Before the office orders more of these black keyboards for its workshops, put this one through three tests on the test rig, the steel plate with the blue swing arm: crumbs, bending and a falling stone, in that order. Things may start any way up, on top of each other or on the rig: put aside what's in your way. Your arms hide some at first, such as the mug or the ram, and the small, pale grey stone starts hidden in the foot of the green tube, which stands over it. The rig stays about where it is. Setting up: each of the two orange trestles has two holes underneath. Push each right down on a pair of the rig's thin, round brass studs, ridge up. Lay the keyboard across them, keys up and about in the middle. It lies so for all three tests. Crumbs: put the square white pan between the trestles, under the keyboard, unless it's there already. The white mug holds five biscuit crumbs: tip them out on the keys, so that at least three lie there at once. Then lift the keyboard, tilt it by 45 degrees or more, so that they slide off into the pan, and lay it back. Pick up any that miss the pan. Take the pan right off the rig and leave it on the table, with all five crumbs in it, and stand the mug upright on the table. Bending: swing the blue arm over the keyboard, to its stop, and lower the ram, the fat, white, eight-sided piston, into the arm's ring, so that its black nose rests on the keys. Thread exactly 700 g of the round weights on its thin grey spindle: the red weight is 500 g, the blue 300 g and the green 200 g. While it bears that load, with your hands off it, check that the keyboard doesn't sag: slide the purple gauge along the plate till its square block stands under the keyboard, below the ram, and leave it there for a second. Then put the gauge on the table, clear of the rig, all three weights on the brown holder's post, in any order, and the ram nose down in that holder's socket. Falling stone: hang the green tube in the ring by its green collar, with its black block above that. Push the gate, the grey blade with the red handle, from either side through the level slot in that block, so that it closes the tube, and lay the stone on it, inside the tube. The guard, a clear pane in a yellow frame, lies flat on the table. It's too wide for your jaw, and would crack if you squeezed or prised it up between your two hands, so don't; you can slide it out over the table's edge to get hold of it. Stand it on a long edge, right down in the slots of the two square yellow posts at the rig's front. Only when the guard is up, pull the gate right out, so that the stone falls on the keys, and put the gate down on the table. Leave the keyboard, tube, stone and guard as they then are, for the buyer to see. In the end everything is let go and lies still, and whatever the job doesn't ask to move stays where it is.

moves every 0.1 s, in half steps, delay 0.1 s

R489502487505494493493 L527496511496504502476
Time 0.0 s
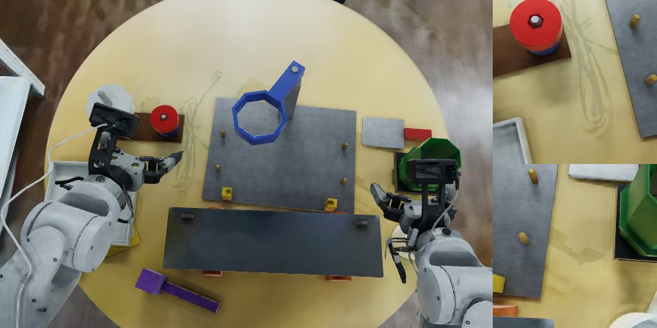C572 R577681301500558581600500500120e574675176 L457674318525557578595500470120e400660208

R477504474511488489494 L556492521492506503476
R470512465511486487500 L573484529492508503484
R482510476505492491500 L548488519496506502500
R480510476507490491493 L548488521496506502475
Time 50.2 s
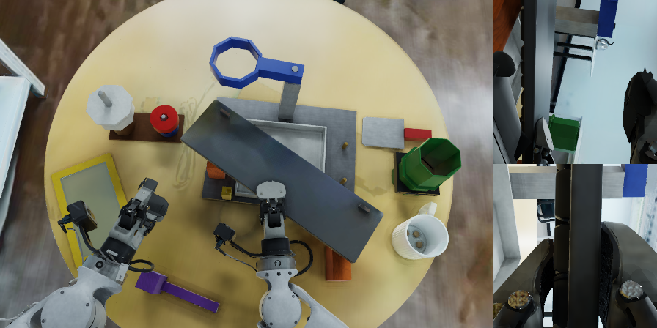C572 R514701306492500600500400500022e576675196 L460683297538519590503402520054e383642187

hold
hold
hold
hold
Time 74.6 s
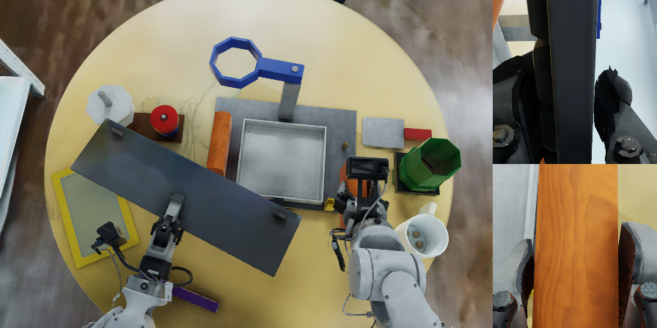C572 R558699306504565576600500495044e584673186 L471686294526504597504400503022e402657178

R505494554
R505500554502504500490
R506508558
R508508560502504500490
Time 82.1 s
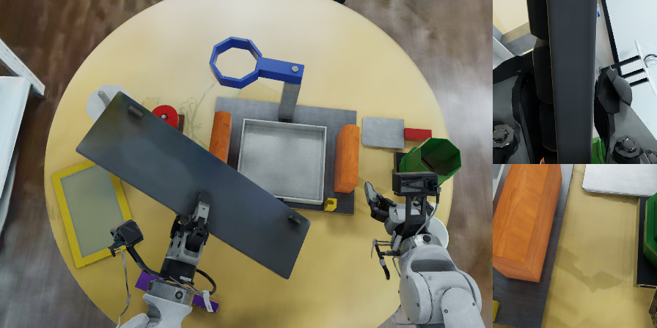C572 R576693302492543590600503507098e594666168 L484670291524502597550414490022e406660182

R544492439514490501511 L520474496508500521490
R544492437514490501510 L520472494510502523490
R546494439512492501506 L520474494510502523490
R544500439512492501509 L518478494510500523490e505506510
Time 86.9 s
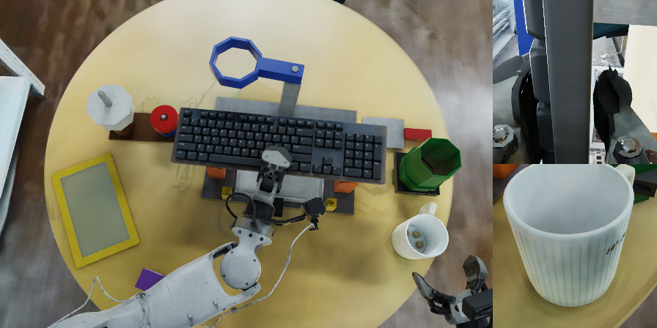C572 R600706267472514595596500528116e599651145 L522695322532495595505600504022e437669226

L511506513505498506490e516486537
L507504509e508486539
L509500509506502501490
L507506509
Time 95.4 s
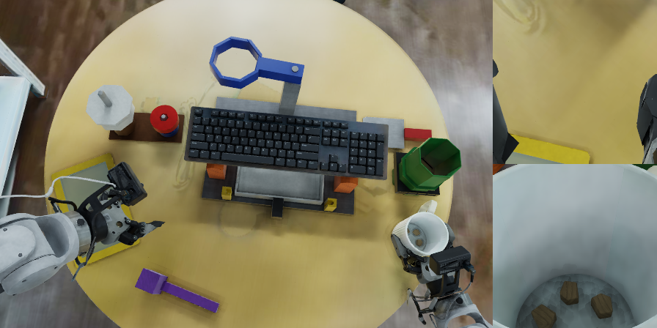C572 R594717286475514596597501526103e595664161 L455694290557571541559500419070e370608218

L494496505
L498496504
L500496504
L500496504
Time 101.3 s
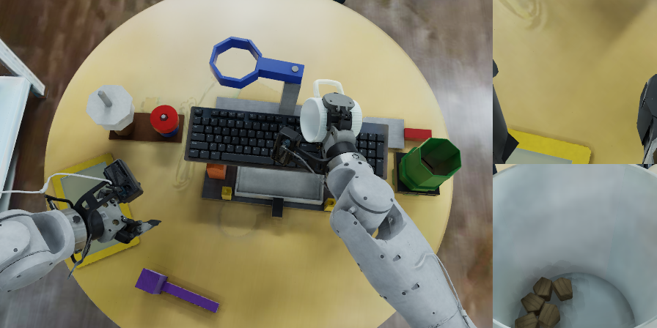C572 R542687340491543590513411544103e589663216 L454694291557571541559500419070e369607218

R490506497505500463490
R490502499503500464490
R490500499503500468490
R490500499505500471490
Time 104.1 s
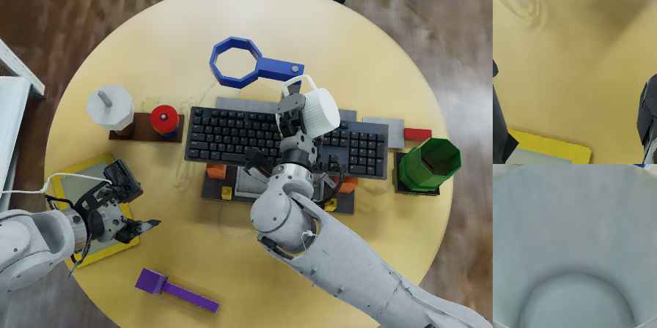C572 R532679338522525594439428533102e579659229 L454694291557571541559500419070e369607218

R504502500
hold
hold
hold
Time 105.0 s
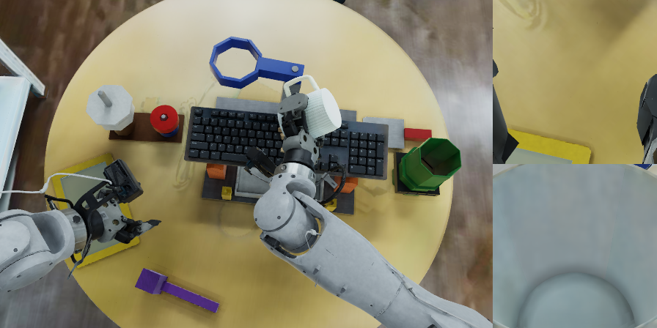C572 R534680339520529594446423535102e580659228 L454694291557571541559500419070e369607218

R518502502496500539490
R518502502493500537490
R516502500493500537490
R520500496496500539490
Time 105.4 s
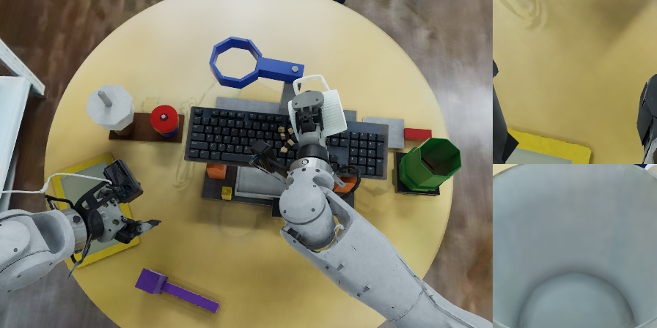C572 R537681339512536593466414538102e584660225 L454694291557571541559500419070e369607218

R521500492496502539490
R526500481495502537490
R528500473498502538490
R535500463500504538490
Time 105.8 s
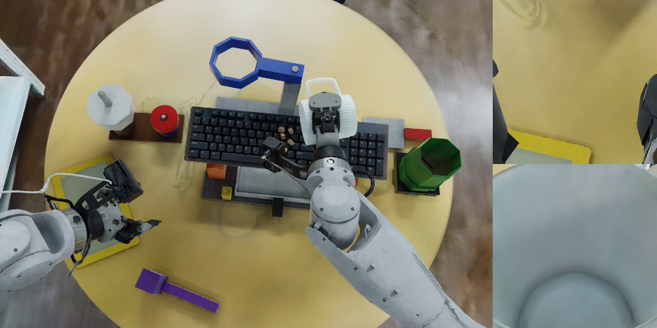C572 R542681336501541591494409541102e591661217 L454694291557571541559500419070e369607218

R538500454499504536490
R537500448497504536490
R539500448498504538490
R539500448500506538490
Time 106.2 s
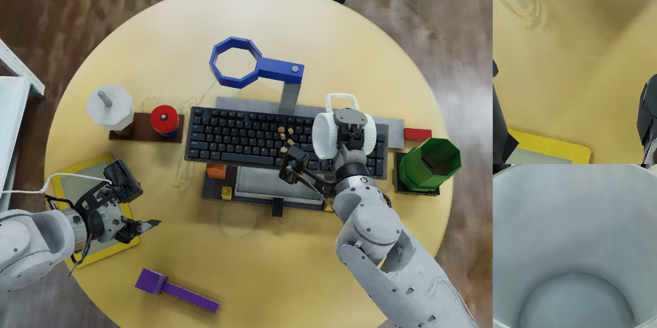C572 R549681327493541591520411542102e598662205 L454694291557571541559500419070e369607218

R541500448499506536490
R537506446499504536490
R539506446500504538490
R539512446500504538490
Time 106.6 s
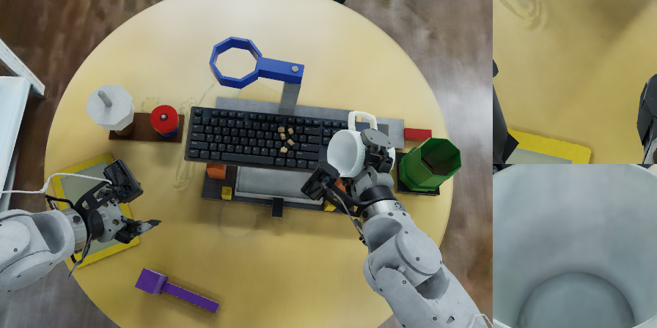C572 R556681318486539591541419541102e604661192 L454694291557571541559500419070e369607218

R541514446499504536490
R541520446497504536490e534466434
R539522448497504536490
R539526448499504534490
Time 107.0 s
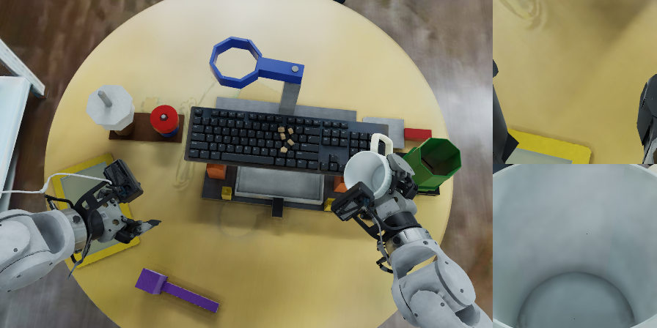C572 R563684308479534591563434540102e610656179 L454694291557571541559500419070e369607218

R539530446499506536490
R543538446497506536490
R543544446497504536490
R543544448497504536490
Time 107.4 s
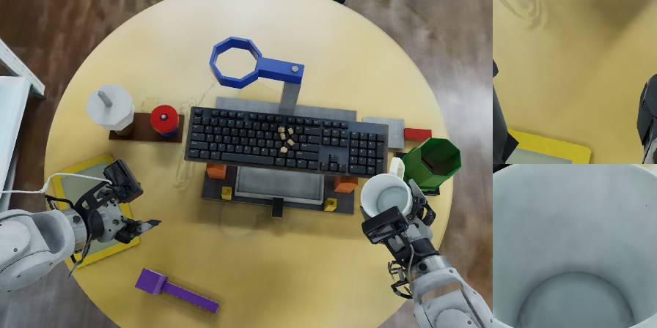C572 R571690298473528592580453538102e613650168 L454694291557571542559500419070e369607218

R541546448497506534490
R527530465498504520490
R527530465498504522490
R530530459501504532490
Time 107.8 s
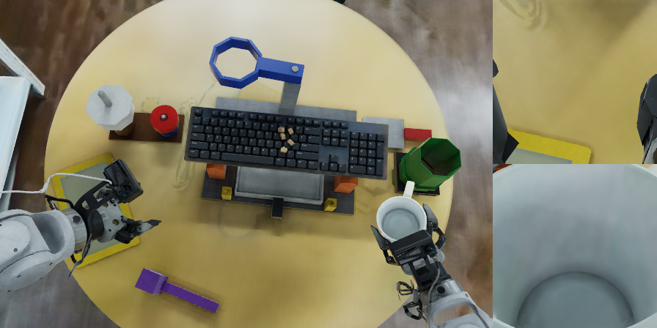C572 R577697289470522593589473536102e613648160 L454694291557571542559500419070e369607218

R529532467498504522490
R523528472498504518490
R524518474500504522490
R525526469498504522490
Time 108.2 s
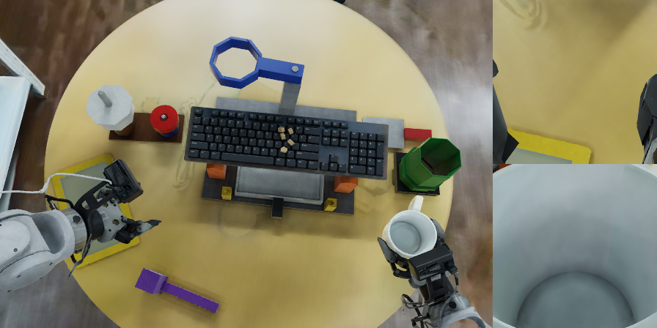C572 R583703282469518593593489534102e611648157 L454694291557571542559500419070e369607218

R518518478499502514490
R513516487501502510490
R509514491501502508490
R505516493501502506490
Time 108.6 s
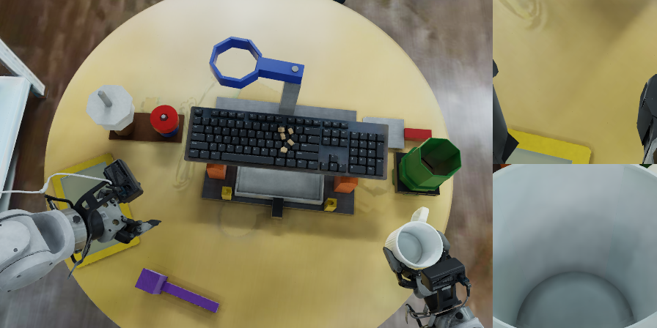C572 R585707279468516593594495533102e610648156 L454694291557571542559500419070e369607218

R503512494501500506490
R504510496501500506490
R504508496
R502508496503500506490
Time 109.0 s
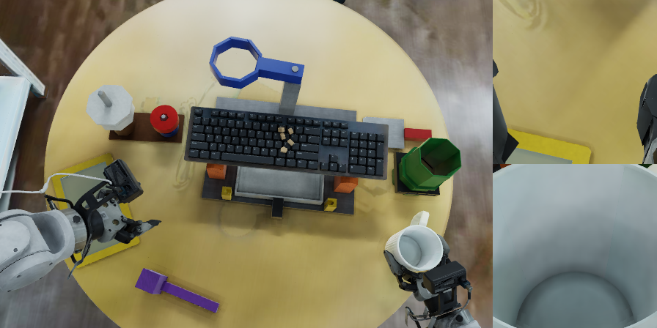C572 R587710278468516594595498532102e609650157 L454694291557571542559500419070e369607218

R501508494503500506490
R502506496
hold
R498496500
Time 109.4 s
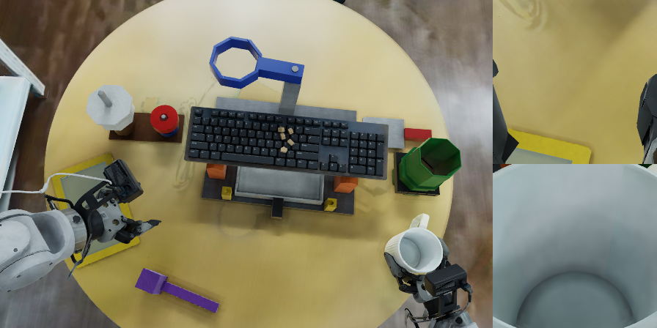C572 R587711277468515594595500532102e608650157 L454694291557571542559500419070e369607218

R498496500
R498496500
hold
hold
hold
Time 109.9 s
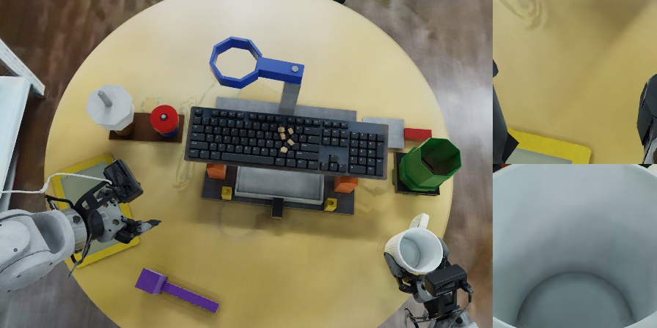C572 R587711277468514594595500532102e608651157 L454694291557571542559500419070e369607218

R498508500
R498516498
R500520496
R500514498
R500512500
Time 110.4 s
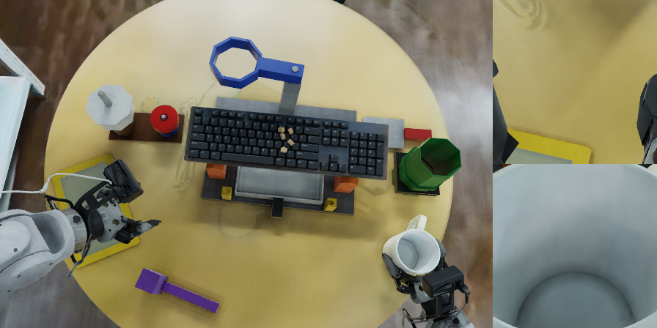C572 R586714276468514594595501532102e607652157 L454694291557571542559500419070e369607218

R500512500
R500516498
R500516498
R500512498
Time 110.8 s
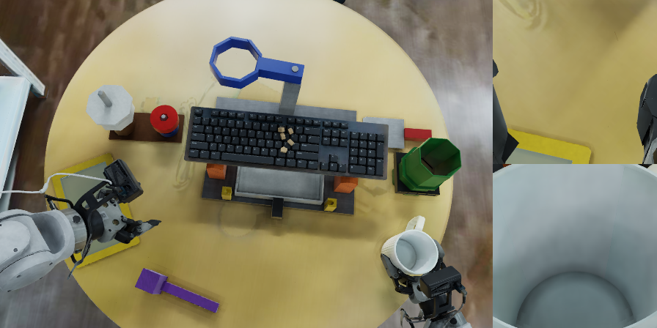C572 R586716276468514594595500532102e606653158 L454694291557571542559500419070e369607218

R500506500
hold
hold
hold
R500502498500500498519
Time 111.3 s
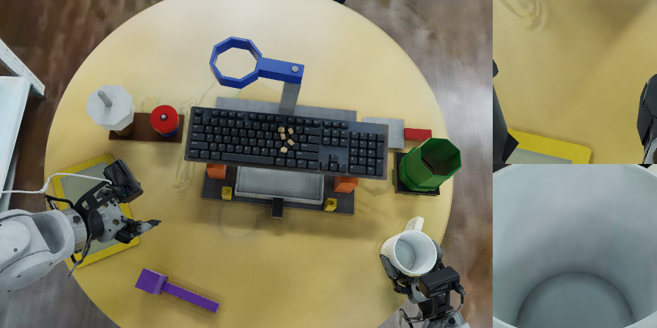C572 R586717276468514594595500532102e606654158 L454694291557571542559500419070e369607218

R500502498500500498519
R500502498498500500516
hold
hold
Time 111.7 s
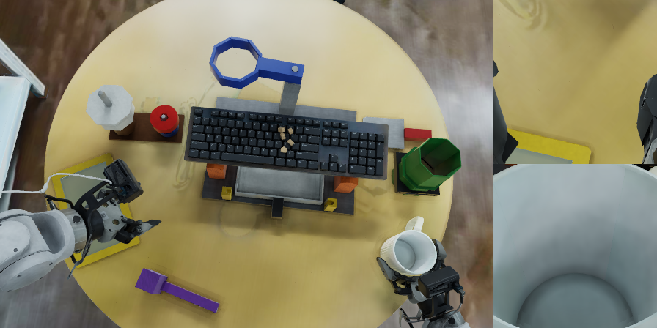C572 R586717276468514594595500532119e606653158 L454694291557571542559500419070e369607218

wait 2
R510474475
R519448450
R518432440502500496495
R510428441501500494495
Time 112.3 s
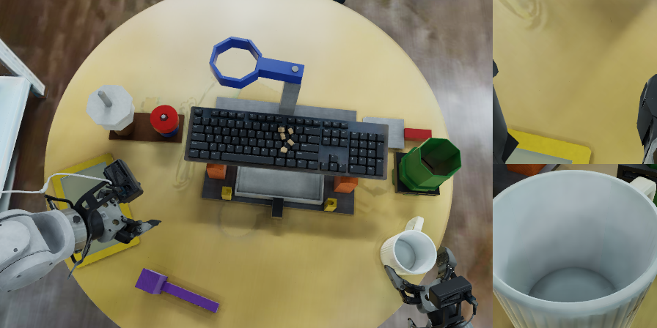C572 R589710271469514594595500532118e610646153 L454694291557571542559500419070e369607218

R491418467505500485475
R473412491506500475477
R456418518509500471464
R451430533511500469476
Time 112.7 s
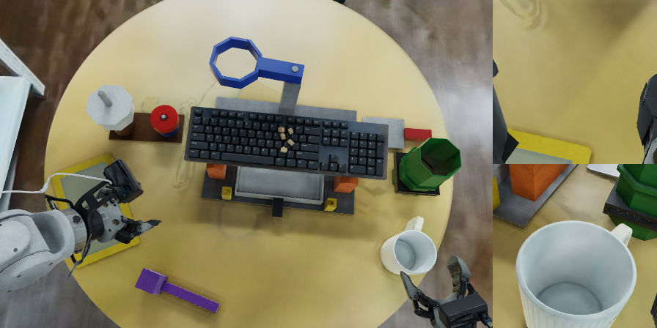C572 R586692267472514595594483530085e615633148 L454694291557571542559500419070e369607218

R450450541513500467474
R448466543513500467486
R446488543513502469488
R446496545513502469494
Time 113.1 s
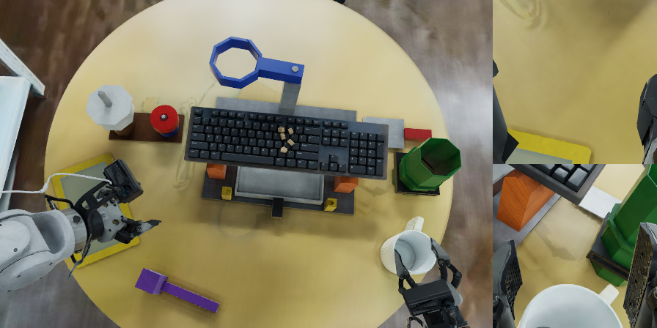C572 R578686274477513596588460527060e615635150 L454694291557571542559500419070e369607218

R446510547513502469500
R448514549513502467500
R450522547513502467500
R450520547513502469500
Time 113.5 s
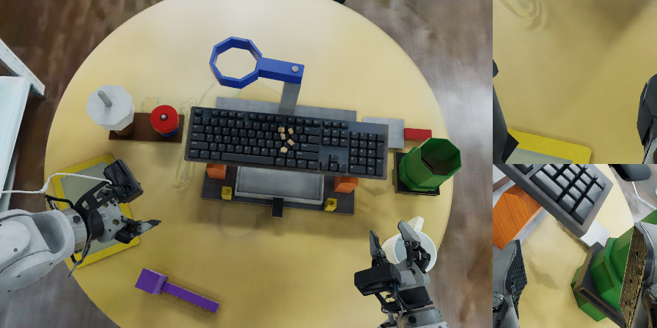C572 R567688283481510598575437521055e611647157 L454694291557571542559500419070e369607218

R450524547511502469500
R450522547513502469500
R450524547513504467500
R450526547511504467500
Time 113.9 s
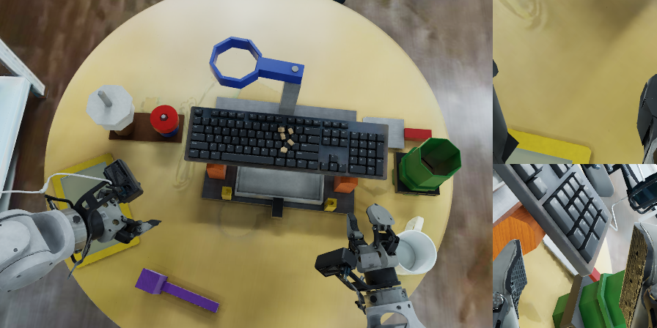C572 R558692292484506599557419514055e602659164 L454694291557571542559500419070e369607218

R448524547511502469500
R448524547513502467500
R448524547513502467500
R448526547511502467500
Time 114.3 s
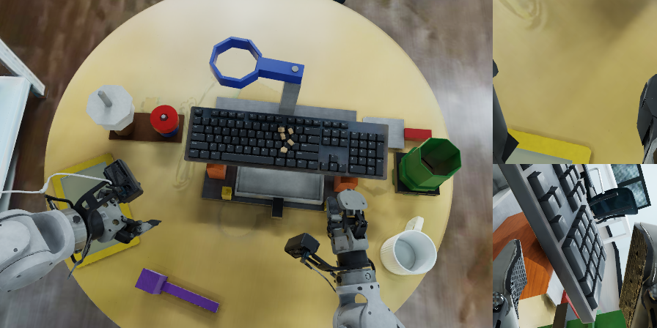C572 R548697301487500599535406505055e592668173 L454694291557571542559500419070e369607218

R454524543509502469500
R459520536508502475500
R467516529508502481500
R480508518505500489500
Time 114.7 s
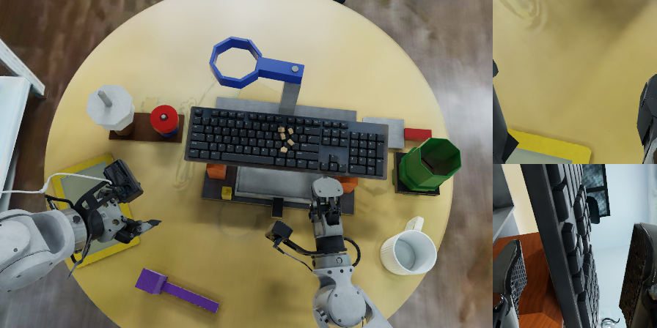C572 R539702309488495599514401497055e583673183 L454694291557571542559500419070e369607218

R485508513503500490500
R485508513503500488500
R481510514503500490500e499500532
R485506511503500492500e505496534
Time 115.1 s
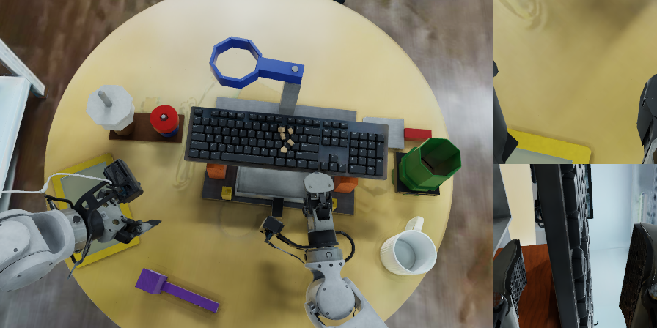C572 R536703311489494599507400495055e580674187 L454694291557571542559500419070e369607218

R485504511503500492500
R487506511503500492500
R487506509501500494500
R489504509501500494500e507494529
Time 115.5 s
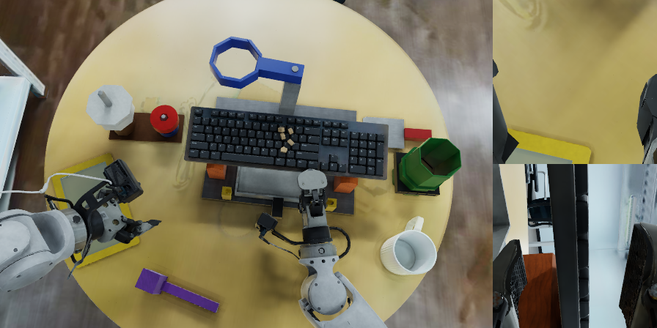C572 R534704313489493599502400493055e580674191 L454694291557571542559500419070e369607218

R491502507e513492529
R494500505
hold
hold
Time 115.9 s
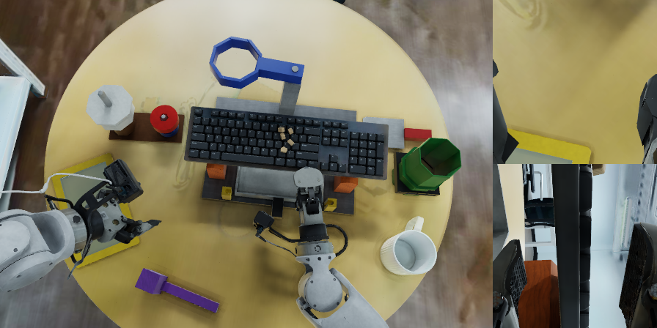C572 R533704314488492599500400492055e581673195 L454694291557571542559500419070e369607218

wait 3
R497500514
R497498528
R495494533
R497496526
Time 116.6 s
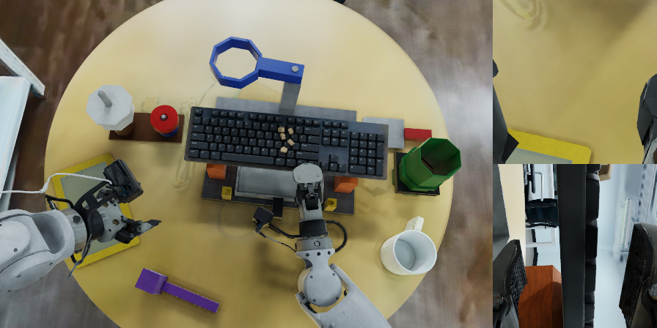C572 R532705317488493599500400493055e580673197 L454694291557571542559500419070e369607218

R500498516e507492527
R499498514e509490527
R495496515
R495498515
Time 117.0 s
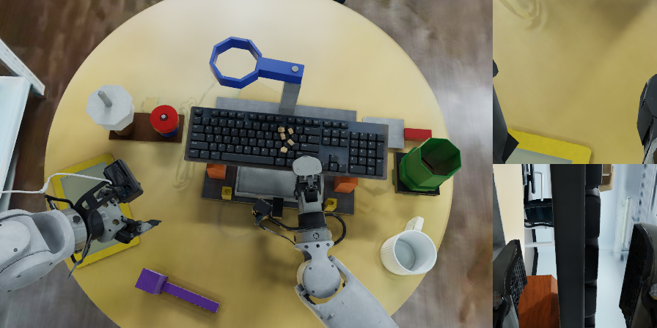C572 R533704321489493599500400493055e580672202 L454694291557571542559500419070e369607218

R495498515
R495498515
R497496510
R496496504502500500460e503494514
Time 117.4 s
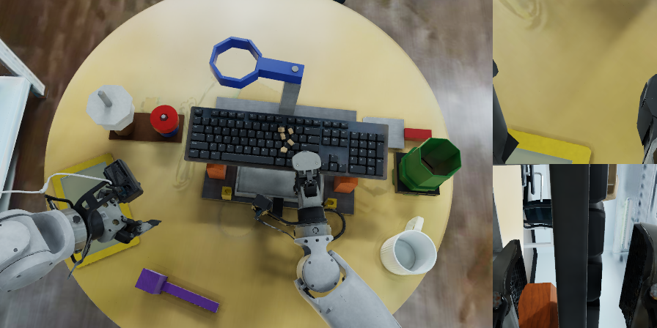C572 R532704323488493599500400493055e579672204 L454694291557571542559500419070e369607218

R498498502500500500460e505494512
R498500500500500498460
R498500500500500500476
R498498500500500500479
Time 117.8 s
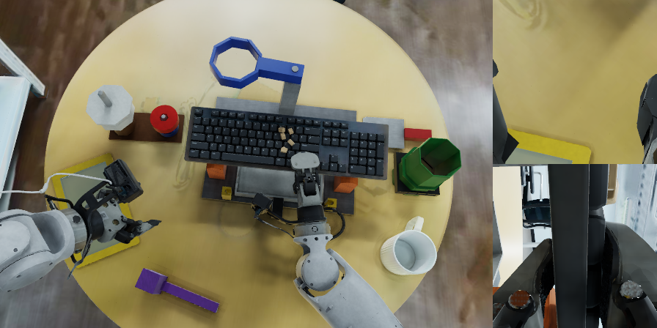C572 R532704324489493599499400493021e580671205 L454694291557571542559500419070e369607218

R498498500500500500479
R498498500500500500479
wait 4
R496490496
R493480493500504500490
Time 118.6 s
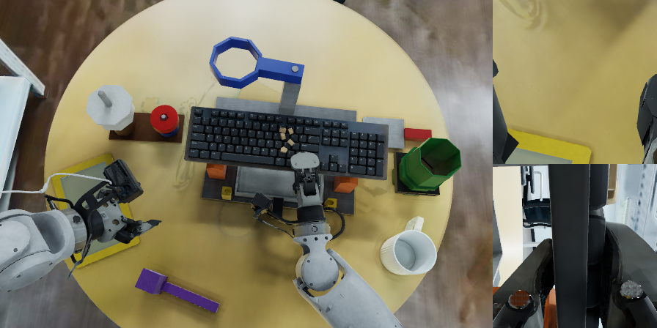C572 R532704324489493599499400493021e580671205 L454694291557571542559500419070e369607218

R491470469486504501490
R489466449470500505490
R490460437467498507490
R494458436467500507490
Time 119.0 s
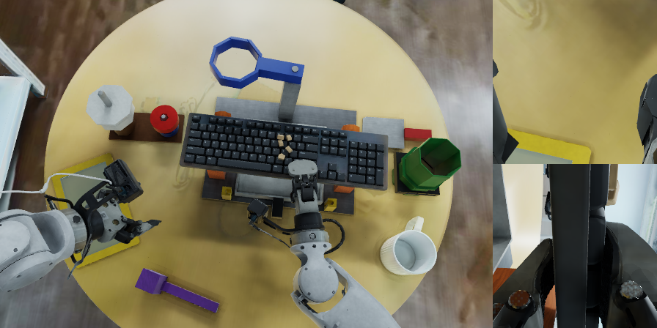C572 R530700315491512599500401512021e587670198 L454694291557571542559500419070e369607218

R492460442469500507490
R493462448473500507490
R496466458476500506490
R497470466478500504490
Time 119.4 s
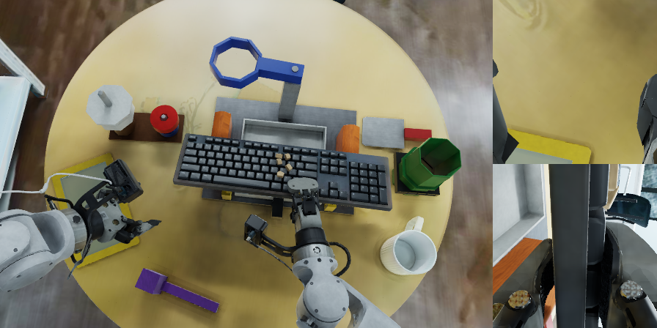C572 R529696305490532594503406533021e593669193 L454694291557571542559500419070e369607218

R500474480480500504490
R501476490482502504490
R504476502484502504490
R501476508484500504490e494500523
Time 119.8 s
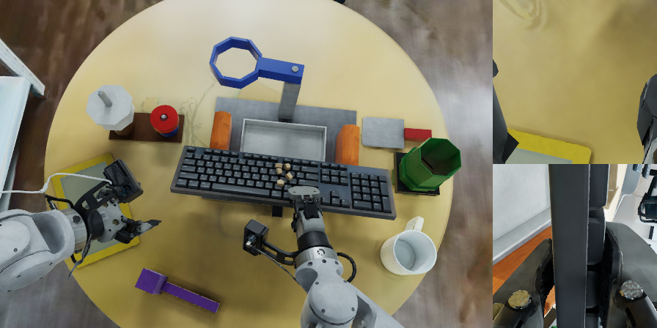C572 R528693300489547588504412548021e593668192 L454694291557571542559500419070e369607218

R502476516484502504490
R502476518484502504490
R502476520484500504490
R504478520484500504490
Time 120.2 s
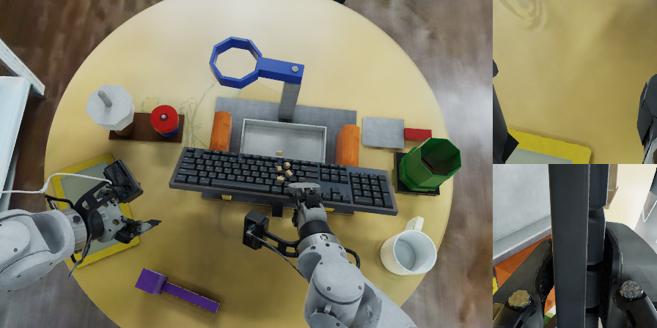C572 R528691301488559580505420560021e590669197 L454694291557571542559500419070e369607218

R504478522482502504490
R504482522482502504490
R504480524482502504490e489490549
R506482522480502504490e497482557
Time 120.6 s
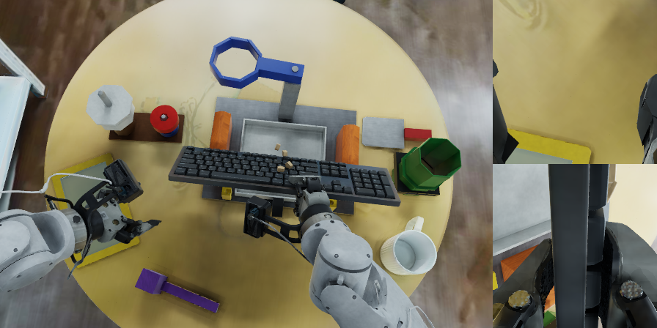C572 R528689303487570570507430571021e586670203 L454694291557571542559500419070e369607218

R506480525482502502490
R504482524482502502490
R502486518490502501490e502482538
R501490510e514484521
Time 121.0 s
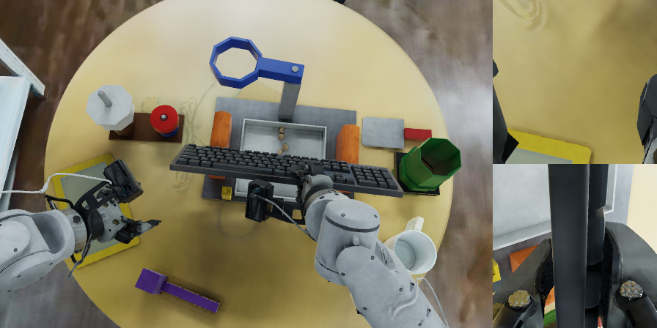C572 R529687306486579560509441580021e583667212 L454694291557571542559500419070e369607218

R504496504
hold
hold
hold
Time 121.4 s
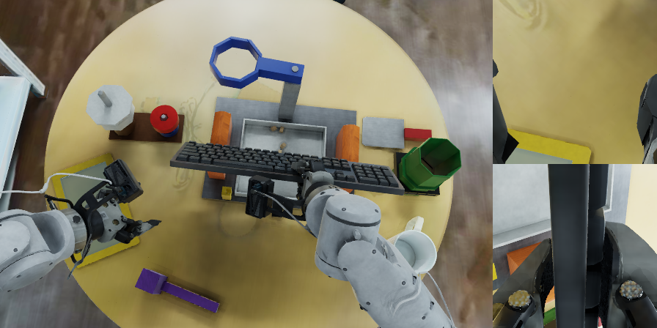C572 R529686307487579560509441580021e586666213 L454694291557571542559500419070e369607218

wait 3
R499506494514500499490
R499512486528500497490
R495522472532498497490e549500443
R493524469532498495490e547496447
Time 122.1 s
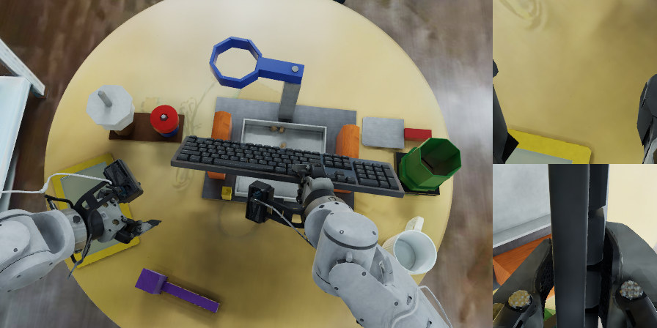C572 R529687306488568573509428569021e590666207 L454694291557571542559500419070e369607218

R497522470531498493490
R495524470532498495490
R496524478532498497490
R497526486532498495490
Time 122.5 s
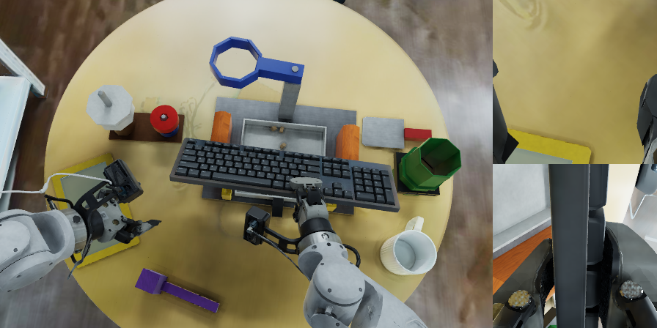C572 R529689302489550586507414551021e596666200 L454694291557571542559500419070e369607218

R503530510531500493490
R505532530532500495490
R508532545532500495490
R507530552534500495490
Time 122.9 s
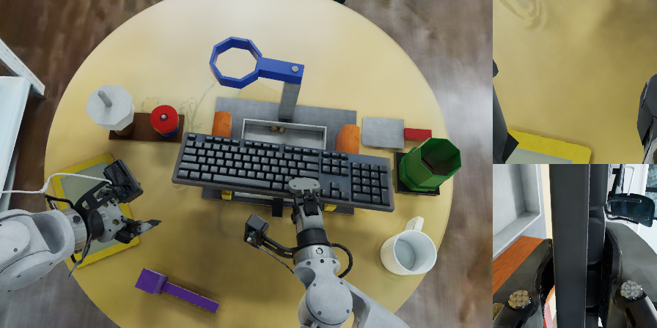C572 R529695307490526596504404526021e595666198 L454694291557571542559500419070e369607218

R507528556534502495490
R505526550528500495490
R503520536520500496490
R505514530516502496490
